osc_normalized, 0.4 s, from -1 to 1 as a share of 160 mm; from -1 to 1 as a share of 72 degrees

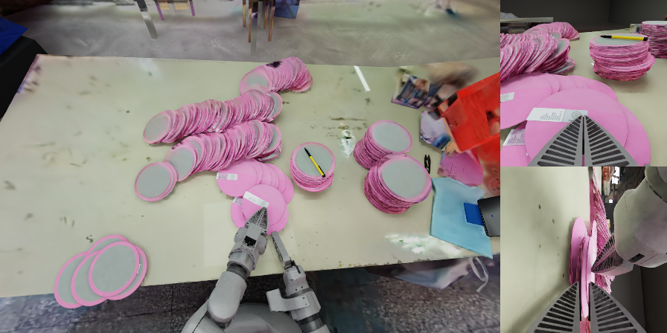R 597 -152 41, 96 18 -20, 20 3 98, 12. L 689 -126 52, 74 -46 -49, -53 -85 0, 0. Base. Camera 521 -37 777, 44 -8 -89, -14 -99 2

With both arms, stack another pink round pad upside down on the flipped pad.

[0.000, -0.002, 0.001, 0.000, 0.000, 0.000, 0.80, -0.023, -0.005, 0.026, 0.004, 0.002, -0.003, 0.99, 0.000, 0.000, 0.000]
